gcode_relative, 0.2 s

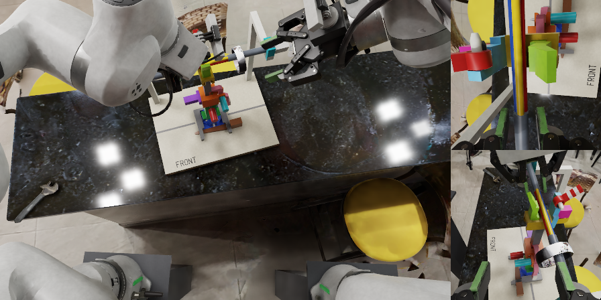R 460 -60 359, -8 84 -54, 99 14 7, 67. L 459 142 310, 26 2 -97, -92 -30 -25, 27. Camera 75 5 917, 32 2 -95, 4 -100 -1

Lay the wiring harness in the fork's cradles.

T1 G91 G1 X-17.2 Y-1.0 Z-14.2 A0.7 B2.7 C-2.9 S50.8
T2 G91 G1 X-3.1 Y-0.6 Z15.2 A0.0 B-0.2 C0.0 S26.9
